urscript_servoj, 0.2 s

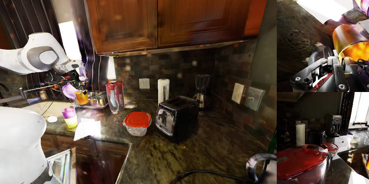R joints 43 -58 12 -166 7 136 17, 228 290 262, 32 30 -90, -51 85 10, 7. Camera 222 -421 426, 48 83 -29, 85 -52 -7
servoj([0.7498, -1.0118, 0.2060, -2.9010, 0.1195, 2.3672, 0.3039])
rq_move(236)

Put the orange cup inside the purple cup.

servoj([0.8103, -1.0418, 0.2945, -2.8964, 0.1788, 2.3104, 0.4190])
rq_move(254)
